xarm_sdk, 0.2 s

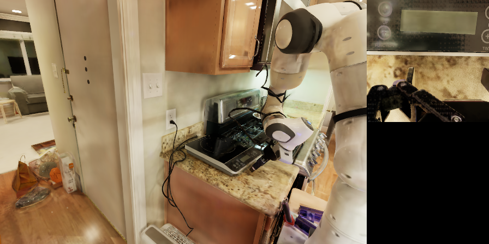R 310 -352 13, 49 -8 -87, -17 -99 0, 88. Camera 134 526 533, 56 -76 -33, -80 -60 3
arm.set_servo_cartesian([310.0, -351.8, 13.4, 179.8, -29.9, -9.4])
arm.set_gripper_position(845)

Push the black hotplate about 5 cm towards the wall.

arm.set_servo_cartesian([309.8, -350.3, 12.9, 179.9, -29.9, -9.4])
arm.set_gripper_position(850)
